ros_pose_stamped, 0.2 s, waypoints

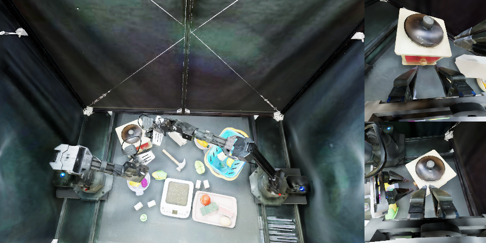R 220 194 151, 4 74 -67, 100 -7 -1, 4. L 145 225 87, 74 18 -65, 43 -86 26, 46. Camera -213 14 1235, 43 -1 -90, 2 -100 2
right_pose: {position: {x: 0.2197, y: 0.1941, z: 0.1514}, orientation: {x: -0.670, y: -0.621, z: -0.293, w: 0.283}}
right_gripper: {position: 0.0038}
left_pose: {position: {x: 0.1452, y: 0.2250, z: 0.0872}, orientation: {x: 0.868, y: 0.262, z: 0.420, w: 0.024}}
left_gripper: {position: 0.0463}

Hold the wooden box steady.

right_pose: {position: {x: 0.2154, y: 0.1981, z: 0.1592}, orientation: {x: -0.662, y: -0.621, z: -0.303, w: 0.290}}
right_gripper: {position: 0.0026}
left_pose: {position: {x: 0.1491, y: 0.2313, z: 0.0760}, orientation: {x: 0.869, y: 0.259, z: 0.421, w: 0.011}}
left_gripper: {position: 0.0452}
